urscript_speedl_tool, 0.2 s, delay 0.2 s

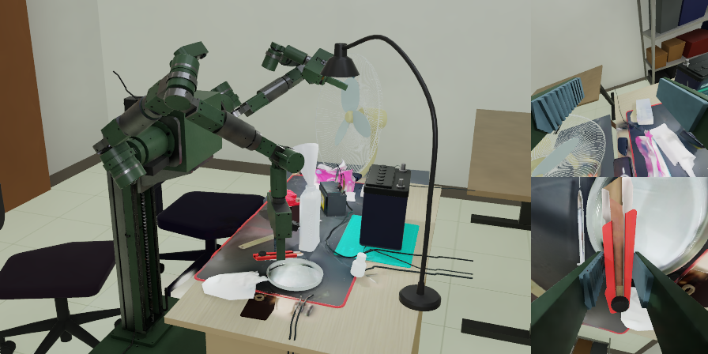R 39 749 1449, 2 100 0, 14 -1 -99, 29. L 292 393 2078, 88 37 -29, -42 31 -85, 86. Camera 802, 0 34 94, 100 0 0

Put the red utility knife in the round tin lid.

speedl(in_tool([0.025, 0.026, 0.010, -0.04, -0.01, 0.13]), a=5) # right
rq_move(219) # right
speedl(in_tool([0.000, 0.000, 0.000, 0.00, 0.00, 0.00]), a=5) # left
rq_move(0) # left
